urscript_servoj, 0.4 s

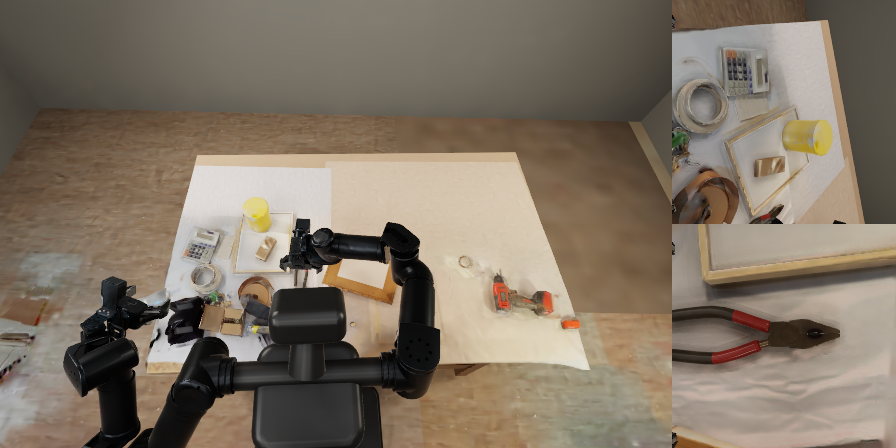R joints -74 -14 98 -82 -161 13 -75, 409 42 49, 0 1 -100, -10 -99 -1, 107. L joints 36 28 75 -152 26 75 -68, 254 440 277, 74 -30 -60, -38 -93 0, 107. Camera -138 -41 1308, 51 -3 -86, -4 -100 2
servoj([-1.2899, -0.2477, 1.7115, -1.4254, -2.8122, 0.2325, -1.3127]) # right
rq_move(0) # right
servoj([0.6296, 0.4961, 1.3066, -2.6600, 0.4491, 1.3107, -1.1893]) # left
rq_move(0) # left

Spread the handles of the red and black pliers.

servoj([-1.2862, -0.2372, 1.7171, -1.4063, -2.8091, 0.2356, -1.3051]) # right
rq_move(85) # right
